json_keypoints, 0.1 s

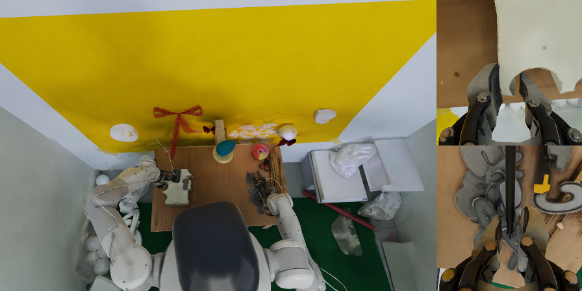R 318 -271 39, 34 12 -93, 36 -93 1, 9. L 425 287 39, 0 -17 -98, -100 9 -2, 19. Camera 35 -28 1402, 41 0 -91, -4 -100 -2
{"right": {"points": [277.3, -285.5, 151.5, 312.7, -257.4, 39.3, 322.9, -284.1, 39.6]}, "left": {"points": [425.1, 307.4, 157.3, 405.7, 288.4, 38.8, 444.7, 284.7, 39.5]}}

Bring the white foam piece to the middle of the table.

{"right": {"points": [278.6, -266.3, 153.9, 316.3, -241.1, 42.2, 324.1, -261.4, 42.4]}, "left": {"points": [409.3, 291.0, 158.5, 394.3, 269.7, 40.2, 426.1, 269.2, 40.6]}}
